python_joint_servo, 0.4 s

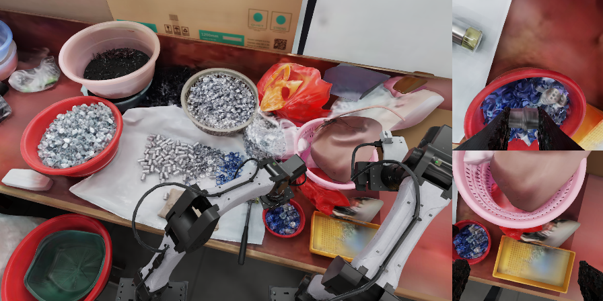R joints -36 85 109 -92 -15 -34, 261 -357 323, 45 0 -89, 2 -100 1, 94. L joints -52 125 106 -59 4 -75, 282 -150 80, 8 -20 -98, 37 -91 22, 24. Camera -83 5 947, 55 2 -84, 5 -100 0
right.servo_j([-0.620, 1.478, 1.905, -1.600, -0.260, -0.586])
right.gripper.move(0.094)
left.servo_j([-0.910, 2.181, 1.850, -1.029, 0.064, -1.308])
left.gripper.move(0.024)

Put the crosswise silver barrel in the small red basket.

left.servo_j([-0.955, 2.280, 1.998, -1.069, 0.046, -1.406])
left.gripper.move(0.014)
